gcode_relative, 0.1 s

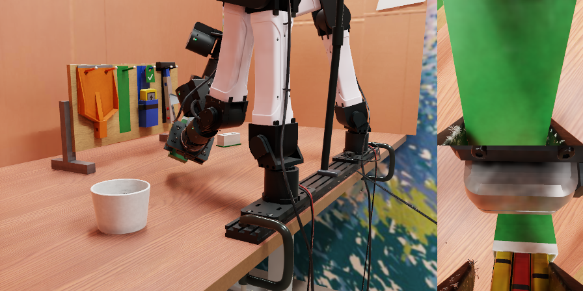R 329 44 144, 29 28 -92, 66 64 40, 54. L 331 117 60, 74 -50 -45, -67 -61 -43, 48. Camera -320 965 277, 53 -83 -19, -84 -54 0

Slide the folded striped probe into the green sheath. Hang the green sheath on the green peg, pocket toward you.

T1 G91 G1 X-2.9 Y-2.2 Z7.2 A-0.1 B0.1 C0.0 S53.8
T2 G91 G1 X5.1 Y2.1 Z0.5 A-1.5 B0.3 C3.2 S35.5
